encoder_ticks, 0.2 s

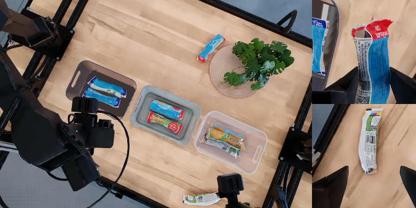R joints 51 91 65 -49 0 20, -254 -248 103, -19 15 -97, 86 51 -9, 58. L joints -37 109 92 -73 0 -57, -218 178 119, 1 3 -100, -94 -33 -2, 33. Camera -120 17 697, 9 4 -99, 41 -91 0
2629,3086,2783,1489,2047,2278,58,1632,3293,3094,1213,2053,1404,33

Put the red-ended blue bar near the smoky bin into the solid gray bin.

2629,3086,2783,1489,2047,2278,59,1681,3314,3125,1207,2049,1473,0
